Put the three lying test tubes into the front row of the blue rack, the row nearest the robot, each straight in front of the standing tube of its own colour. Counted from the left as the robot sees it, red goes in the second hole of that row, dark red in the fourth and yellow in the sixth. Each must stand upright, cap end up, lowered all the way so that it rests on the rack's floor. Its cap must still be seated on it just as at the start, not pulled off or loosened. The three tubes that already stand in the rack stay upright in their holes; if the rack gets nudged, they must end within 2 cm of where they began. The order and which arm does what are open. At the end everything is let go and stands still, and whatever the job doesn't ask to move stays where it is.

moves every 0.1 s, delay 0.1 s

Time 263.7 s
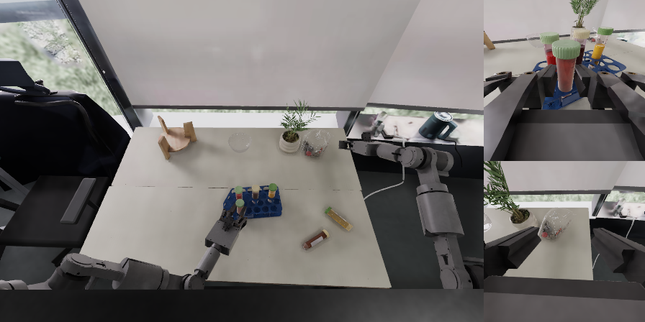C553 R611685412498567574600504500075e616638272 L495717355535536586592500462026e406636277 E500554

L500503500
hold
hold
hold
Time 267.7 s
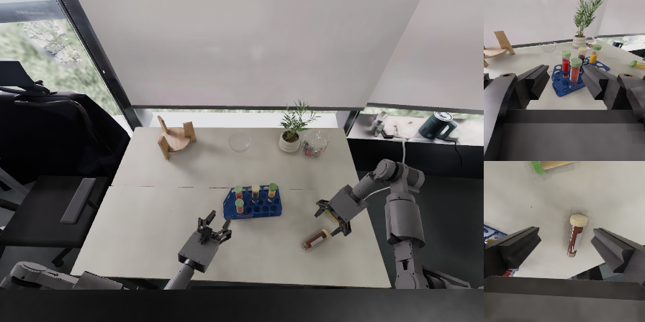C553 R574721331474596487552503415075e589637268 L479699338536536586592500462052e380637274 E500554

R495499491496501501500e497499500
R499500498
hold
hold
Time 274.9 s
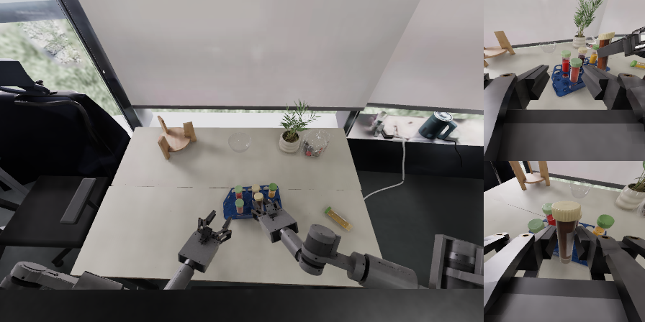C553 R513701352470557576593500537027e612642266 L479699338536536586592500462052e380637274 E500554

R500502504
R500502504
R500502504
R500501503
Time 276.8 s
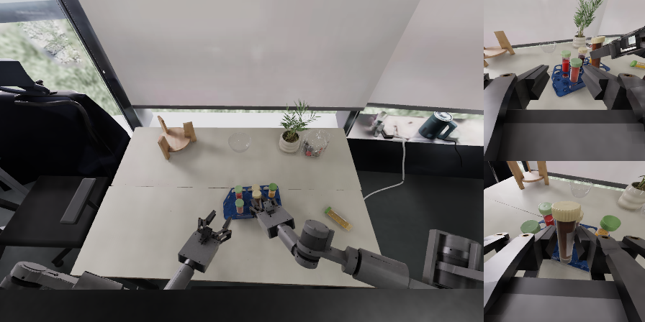C553 R511705357470557576593500537027e609641269 L479699338536536586592500462052e380637274 E500554

R498502505
R498503506
R498504507
R498504506
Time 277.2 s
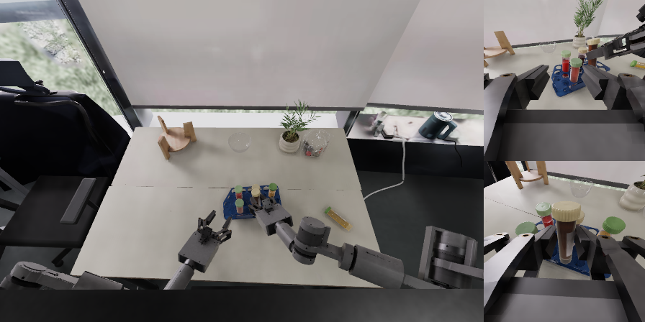C553 R510706360470557576593500537027e608641271 L479699338536536586592500462052e380637274 E500554

R498502504
R499501502501500500490
R501502498506500502490
R503503495511500504490
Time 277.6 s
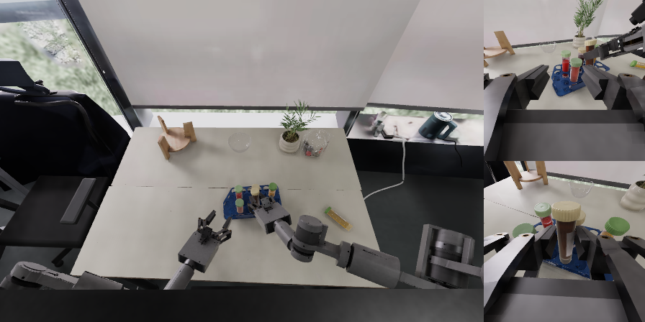C553 R510707362469554579593501536027e607641270 L479699338536536586592500462052e380637274 E500554

R502504494508499502490
R501504495506499501490
R502505495506500502490
R502505494506499502490
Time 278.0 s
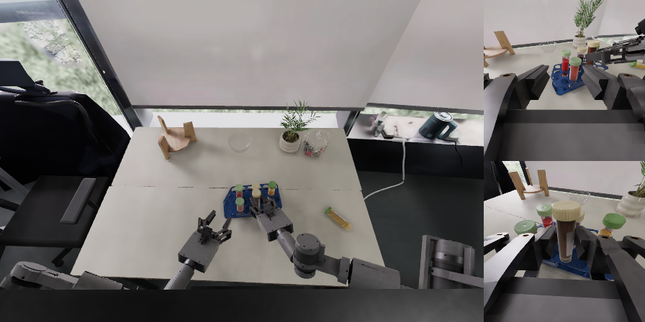C553 R511709359467543584593501536027e607642265 L479699338536536586592500462052e380637274 E500554

R502505494506499502490
R502504496505500501490
R500504498
R500505499e496500492
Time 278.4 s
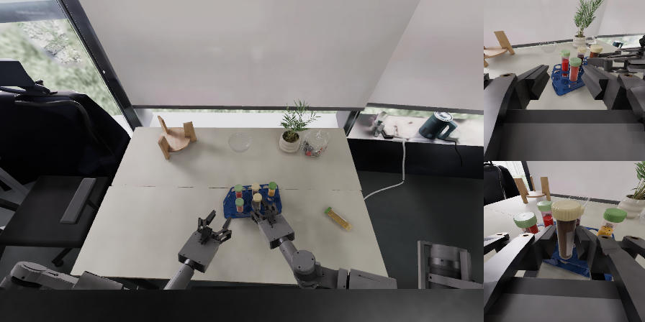C553 R511711357466537586593501537027e606642263 L479699338536536586592500462052e380637274 E500554

R500505500e496500491
R500504500
R500504500
R500504500
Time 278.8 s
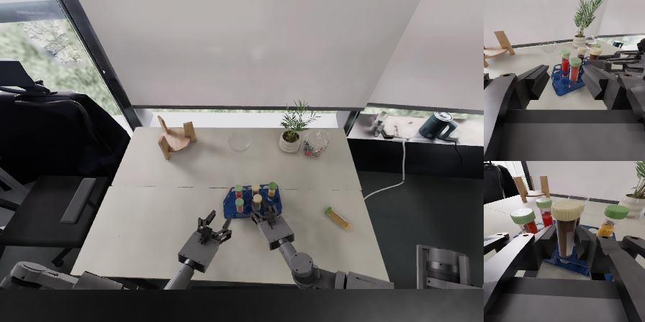C553 R512713357466537586593501536027e604642261 L479699338536536586592500462052e380637274 E500554

R500503500
R500503500
R500503500
R500503500
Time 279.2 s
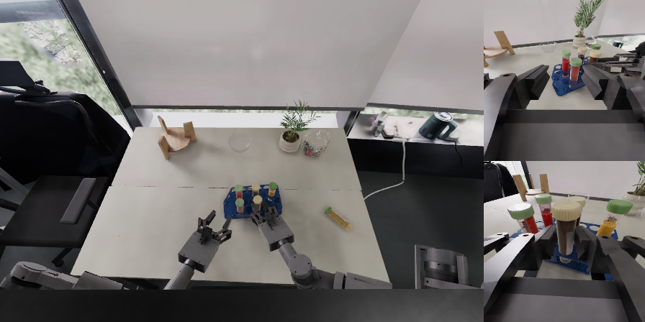C553 R512714357466538586593501536027e603642261 L479699338536536586592500462052e380637274 E500554

R500503500
R500504500e497500494
R500503500e497500494
R500503500
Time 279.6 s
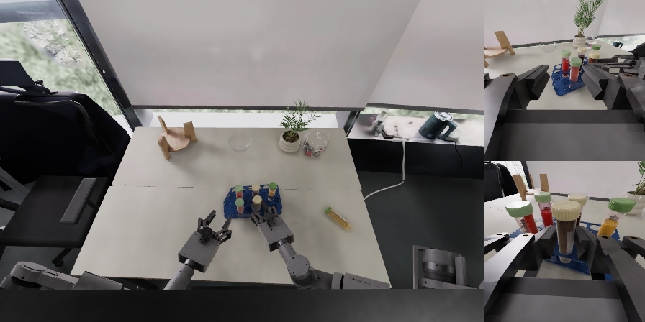C553 R512715357466537586593500536027e602642261 L479699338536536586592500462052e380637274 E500554

R500504500
R500502500
hold
hold
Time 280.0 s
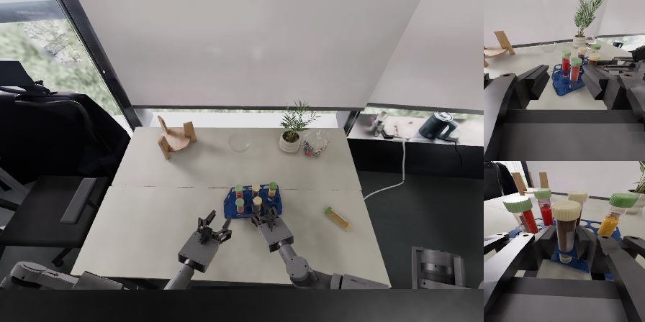C553 R512716357466537587593500536027e601642260 L479699338536536586592500462052e380637274 E500554

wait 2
R500500501500500500527
R500500500500499500527
R500500500500500500523
R501500500500500500506
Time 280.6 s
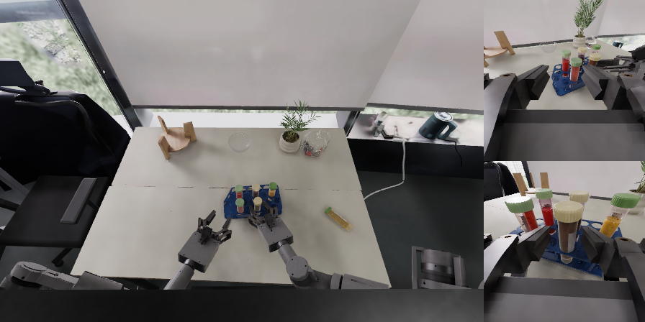C553 R511716357466537586593501537052e601642260 L479699338536536586592500462052e380637274 E500554

R500500500
hold
hold
R506491488
